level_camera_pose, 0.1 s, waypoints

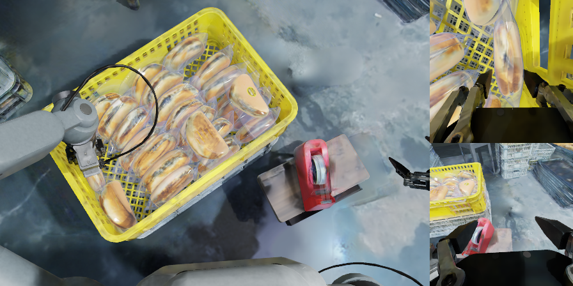R 443 801 192, -38 58 72, 88 -2 47, 101. L -358 1002 204, -21 97 -9, -90 -23 -37, 53. Camera 1334, 0 97 24, 100 0 0
R611700298462558572588498547101 L410750301479597491410477463053

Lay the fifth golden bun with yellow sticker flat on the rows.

L411751300477597495411477461053
